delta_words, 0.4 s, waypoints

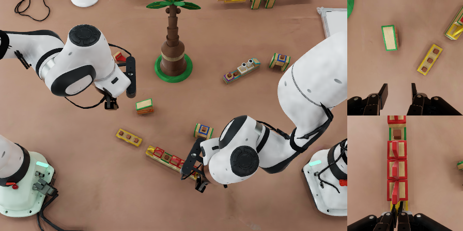R 72 998 213, -23 97 13, 46 -1 89, 6. L -213 884 439, 0 100 0, 7 0 -100, 42. Camera 1048, -2 92 40, 100 2 0

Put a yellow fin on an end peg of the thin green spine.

R left 2 open 10 L right 51 down 34 away 22 tipnear 1 ccw 2 tipleft 7 open 8
